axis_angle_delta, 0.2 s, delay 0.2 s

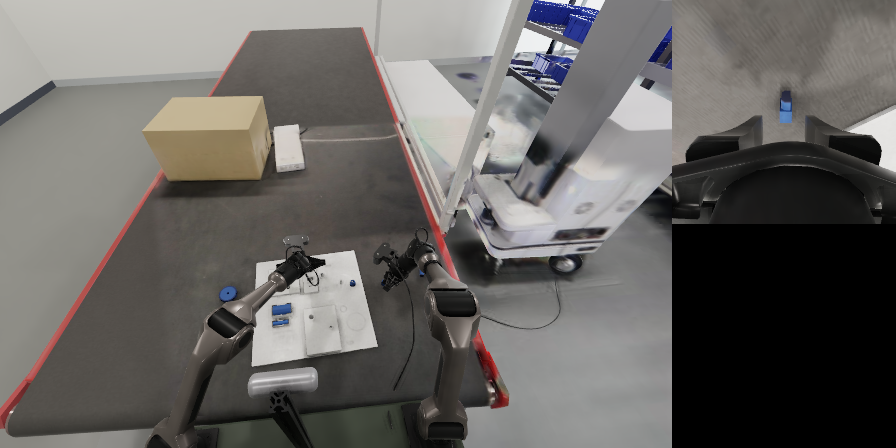R 441 -279 53, 19 22 -96, -80 61 -2, 36. L 517 21 66, 60 2 -80, -3 100 0, 16. Camera -122 -68 925, 69 -4 -72, -8 -100 -2

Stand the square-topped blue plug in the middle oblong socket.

right position: -0.3 -0.2 -0.6; rotation: 0.45 0.86 -0.25 1.3; gripper: 3.6
left position: 0.9 -1.2 0.7; rotation: 0.60 -0.77 0.20 5.0; gripper: 0.0
